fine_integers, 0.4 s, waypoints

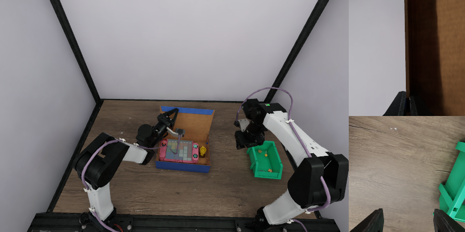R 295 -263 155, 7 1 -100, 20 -98 0, 42. L 411 41 253, 74 -61 28, 34 -2 -94, 3. Camera -130 48 804, 68 0 -73, 2 -100 1
29477,-26287,15488,-31184,-3181,-1169,4230,41137,4082,25308,-5033,14173,-17269,275

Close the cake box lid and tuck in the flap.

29480,-26287,15491,-31183,-3195,-1144,4186,40649,3917,25015,-4806,14310,-17191,0
